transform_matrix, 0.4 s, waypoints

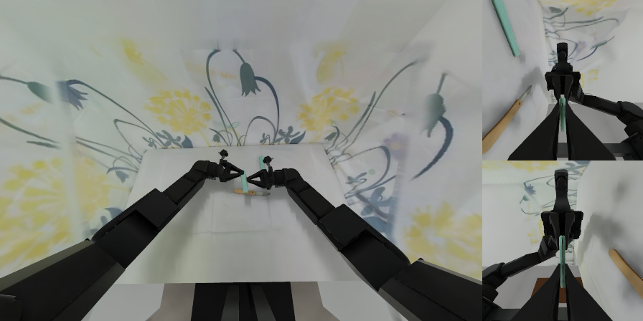R 428 -15 117, -6 100 -1, -1 -1 -100, 7. L 459 19 117, -9 -100 0, 1 0 100, 8. Base. Camera 223 23 641, 49 -1 -87, 0 -100 1
right matrix: 0.998 -0.013 -0.057 0.428 0.057 -0.012 0.998 -0.015 -0.013 -1.000 -0.011 0.117; gripper: 0.007
left matrix: 0.995 0.007 -0.095 0.459 -0.095 -0.001 -0.996 0.019 -0.007 1.000 0.000 0.117; gripper: 0.008
base: 0.000 0.000 0.000

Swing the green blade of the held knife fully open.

right matrix: 0.999 -0.014 -0.050 0.429 0.049 -0.019 0.999 -0.013 -0.015 -1.000 -0.019 0.116; gripper: 0.006
left matrix: 0.996 0.007 -0.093 0.459 -0.093 -0.001 -0.996 0.019 -0.007 1.000 0.000 0.117; gripper: 0.000
